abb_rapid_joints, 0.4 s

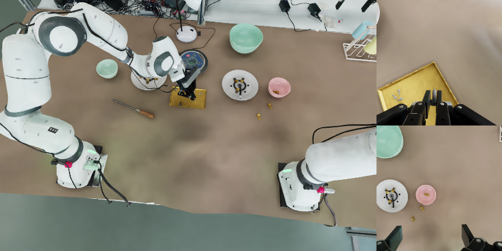R joints 5 -3 -7 -90 0 85 1, 521 -539 510, -2 0 -100, -3 -100 0, 88. L joints -11 41 -38 -116 -19 154 96, 369 8 54, -29 -45 -84, -87 50 3, 12. Camera -230 -12 1044, 40 3 -92, 9 -100 1
T_ROB_R: MoveAbsJ [5.3,-3.5,-7.0,-90.3,0.0,85.1,1.2], vmax, fine, tool0;
T_ROB_R: g_MoveTo 88.0;
T_ROB_L: MoveAbsJ [-10.7,41.1,-38.1,-115.9,-18.6,153.5,95.9], vmax, fine, tool0;
T_ROB_L: g_MoveTo 12.5;

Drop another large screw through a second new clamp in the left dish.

T_ROB_L: MoveAbsJ [-22.2,26.5,-24.8,-117.0,-4.9,141.8,77.1], vmax, fine, tool0;
T_ROB_L: g_MoveTo 0.3;
